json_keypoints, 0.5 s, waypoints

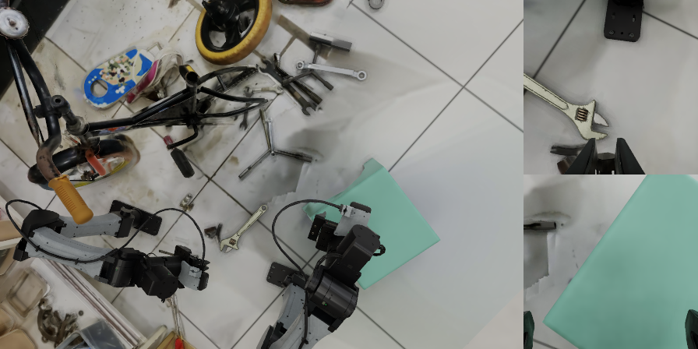R 274 -352 294, 44 0 -90, 3 -100 1, 98. L 9 -35 193, 5 -59 -80, -99 -13 4, 13. Camera 365 -247 1096, -6 15 -99, 32 -93 -16
{"right": {"points": [221.7, -352.0, 402.4, 272.4, -292.5, 293.9, 275.5, -410.6, 294.9]}, "left": {"points": [3.3, 36.0, 289.2, -7.1, -37.5, 193.5, 25.7, -33.1, 192.2]}}

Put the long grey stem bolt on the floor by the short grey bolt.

{"right": {"points": [221.7, -352.0, 402.6, 272.5, -292.5, 294.1, 275.6, -410.6, 295.1]}, "left": {"points": [-82.5, -23.0, 171.1, -73.7, -83.4, 67.3, -54.7, -77.1, 67.2]}}
